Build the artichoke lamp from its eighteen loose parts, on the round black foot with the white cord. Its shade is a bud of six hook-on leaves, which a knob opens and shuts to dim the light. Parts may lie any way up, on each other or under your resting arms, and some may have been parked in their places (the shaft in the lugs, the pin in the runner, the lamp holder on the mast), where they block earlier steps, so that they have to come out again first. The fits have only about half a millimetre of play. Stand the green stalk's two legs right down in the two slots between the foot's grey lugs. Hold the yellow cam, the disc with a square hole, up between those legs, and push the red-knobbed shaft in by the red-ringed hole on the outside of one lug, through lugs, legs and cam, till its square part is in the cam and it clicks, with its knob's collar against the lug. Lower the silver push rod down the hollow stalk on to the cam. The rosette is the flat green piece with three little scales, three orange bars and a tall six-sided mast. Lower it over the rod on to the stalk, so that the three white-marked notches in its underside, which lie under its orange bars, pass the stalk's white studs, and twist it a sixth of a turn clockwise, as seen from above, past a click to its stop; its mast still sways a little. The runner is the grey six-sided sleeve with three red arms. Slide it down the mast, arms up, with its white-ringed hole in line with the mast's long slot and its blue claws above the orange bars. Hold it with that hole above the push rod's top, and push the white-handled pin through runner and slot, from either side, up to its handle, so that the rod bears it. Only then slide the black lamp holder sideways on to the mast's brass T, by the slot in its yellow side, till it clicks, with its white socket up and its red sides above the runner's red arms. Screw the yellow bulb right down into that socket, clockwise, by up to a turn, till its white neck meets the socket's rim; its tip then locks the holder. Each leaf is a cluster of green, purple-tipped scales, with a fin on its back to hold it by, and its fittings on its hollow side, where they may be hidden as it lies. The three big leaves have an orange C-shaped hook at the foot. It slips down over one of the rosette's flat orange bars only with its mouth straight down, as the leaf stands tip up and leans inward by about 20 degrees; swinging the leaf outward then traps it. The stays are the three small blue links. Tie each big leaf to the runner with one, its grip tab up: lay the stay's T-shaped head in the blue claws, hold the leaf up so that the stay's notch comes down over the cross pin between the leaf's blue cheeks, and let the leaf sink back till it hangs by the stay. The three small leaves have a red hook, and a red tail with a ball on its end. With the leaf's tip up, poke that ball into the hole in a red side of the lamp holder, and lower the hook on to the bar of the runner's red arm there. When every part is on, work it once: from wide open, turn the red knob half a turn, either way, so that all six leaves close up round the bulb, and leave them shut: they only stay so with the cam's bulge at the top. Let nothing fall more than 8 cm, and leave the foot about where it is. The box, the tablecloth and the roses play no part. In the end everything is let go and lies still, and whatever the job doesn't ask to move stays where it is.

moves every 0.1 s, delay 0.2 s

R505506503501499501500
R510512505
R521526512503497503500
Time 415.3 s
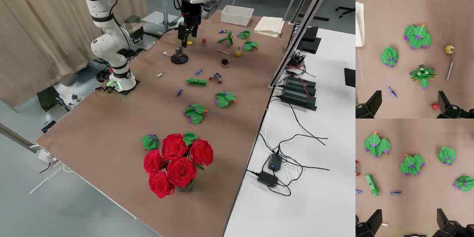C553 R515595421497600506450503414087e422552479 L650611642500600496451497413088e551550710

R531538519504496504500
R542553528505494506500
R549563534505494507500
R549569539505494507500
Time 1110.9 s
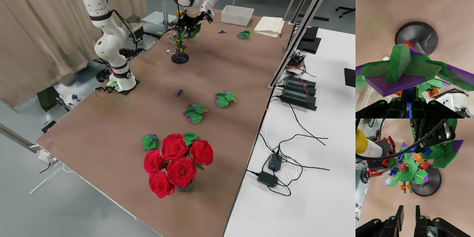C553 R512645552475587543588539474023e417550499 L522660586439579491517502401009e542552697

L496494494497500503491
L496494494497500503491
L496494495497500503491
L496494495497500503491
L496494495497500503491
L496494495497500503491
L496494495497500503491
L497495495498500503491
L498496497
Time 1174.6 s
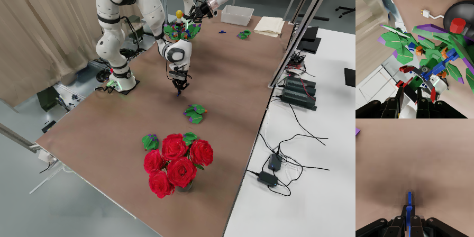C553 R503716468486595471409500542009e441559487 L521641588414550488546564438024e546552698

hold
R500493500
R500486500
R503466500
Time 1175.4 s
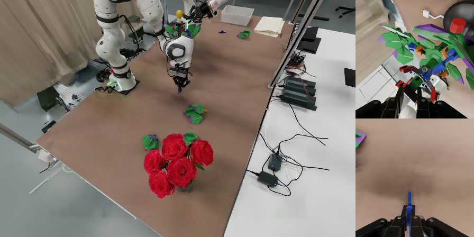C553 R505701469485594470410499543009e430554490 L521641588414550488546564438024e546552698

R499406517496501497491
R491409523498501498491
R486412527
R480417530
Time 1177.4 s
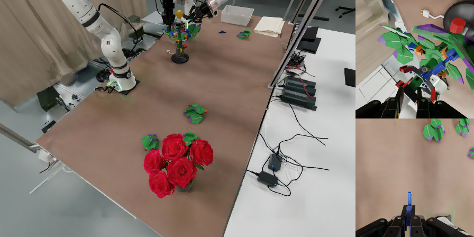C553 R487629531499591459473460412009e387549498 L521641588414550488546564438024e546552698

R512494545490447516491
R509494546489447516491
R508494548489447516491
R506495549488448516491
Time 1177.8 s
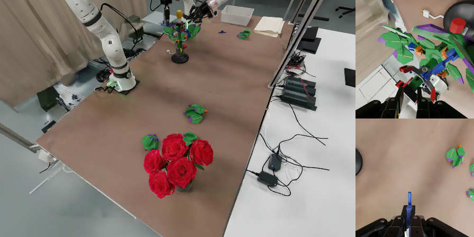C553 R484628545507589455533455417009e391548499 L521641588414550488546564438024e546552698

R504495549488448516491
R502495550487448516491
R500495551486448516491
R498495552485448516491
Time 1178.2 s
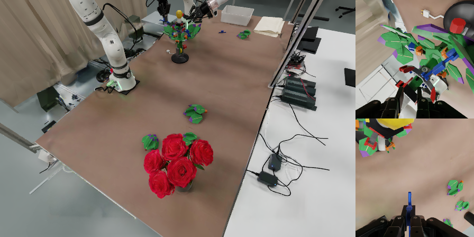C553 R480626558515587453575459448009e393548501 L521641588414550488546564438024e546552698

R496496553485449516491
R494498554484449516491
R493499555483449515491
R500509558482449515491
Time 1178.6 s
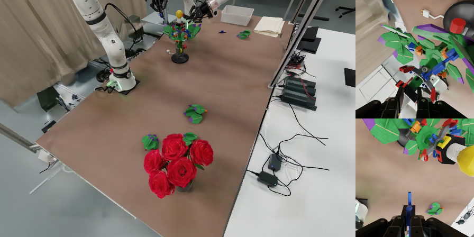C553 R473625572524585453596474503009e396548504 L521641588414550488546564438024e546552698

R506519562482450514491
R528537557485461511491
R546553552489473507491
R560562542494485503491
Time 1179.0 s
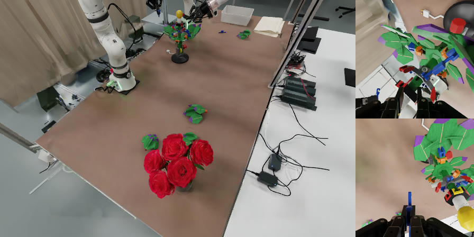C553 R468627587535581454584495554009e403550510 L521641588414550488546564438024e546552698

R564565533497493501491
R559560525500497500491
R553553520
R541544516502499497491
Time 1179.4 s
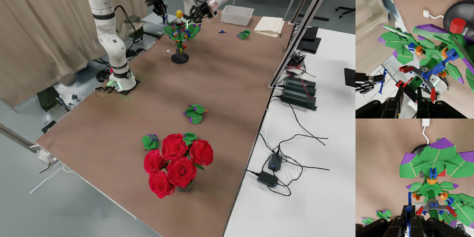C553 R482646594536581453576504565009e416554520 L521641588414550488546564438024e546552698

R530538514502499496491
R521531513502500495491
R517526512502500495491
R516519510502500495491
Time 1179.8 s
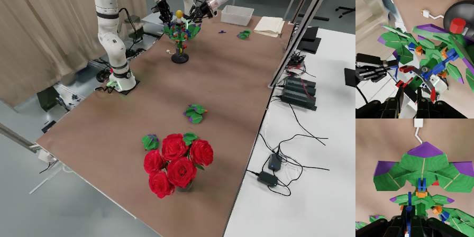C553 R487656596535581453576505565009e423557523 L521641588414550488546564438024e546552698

R516515509502500495491
R516511509502500494491
R516510509502500494491
R516510509502500494491
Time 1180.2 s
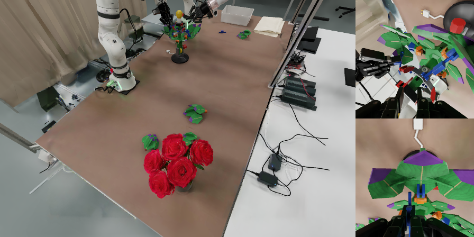C553 R487658596534581453576506565009e424558524 L521641588414550488546564438024e546552698

R516510509502500494491
R515510509502500494491
R515510509502500494491
R515510509502500494491
R515510509502500495491
R515511509502500495491
R513510507502500496491
R512508506501500496491
R512507506501500496491
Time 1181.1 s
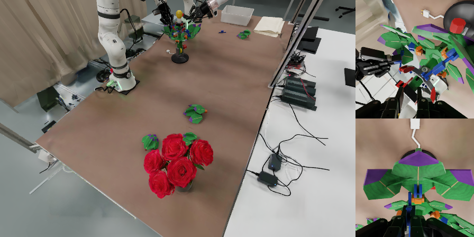C553 R488659597536581453576504565009e425558525 L521641588414550488546564438024e546552698

R511506505501500496491
R511506506501500496491
R511506505501500496491
R511506506501500496491
R510506506501500496491
R510506506501500497491
R510507506501500497491
R510507506501500497491
R510507506501500497491
R510506506501500497491
R510506506501500497491
R509506505501500497491
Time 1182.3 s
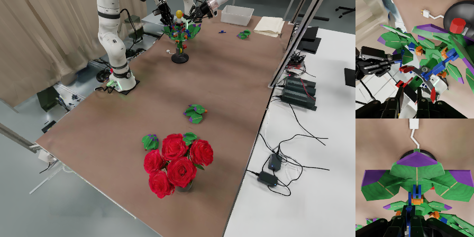C553 R489659597537581454576503565009e425558525 L521641588414550488546564438024e546552698

R508505505501500497491
R508504504
R507503504
R507503504
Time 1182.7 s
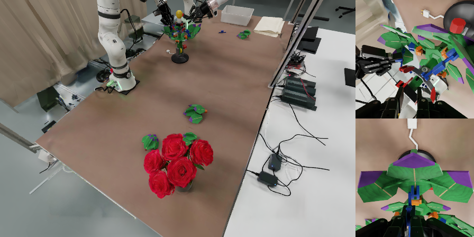C553 R489660597537581454576503565009e425558525 L521641588414550488546564438024e546552698

R507503504
R507503504
R507503504
R505503503
R503503503
R502502502
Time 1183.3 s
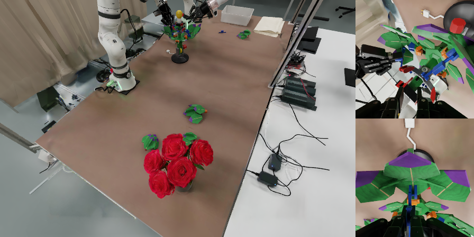C553 R491660598539580454576501565009e425558525 L521641588414550488546564438024e546552698

R501500502
R501499501
R501499501
R501499501
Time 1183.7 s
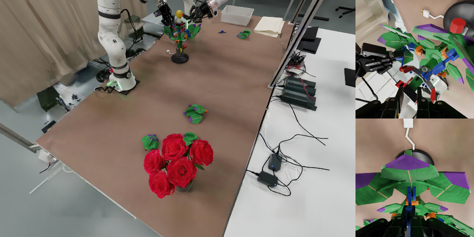C553 R491660598539580454576501565009e426559526 L521641588414550488546564438024e546552698

R501499501
R501499501
R501499501
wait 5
R502502499
R503504498500501500491
R503504498
R502503499
hold
hold
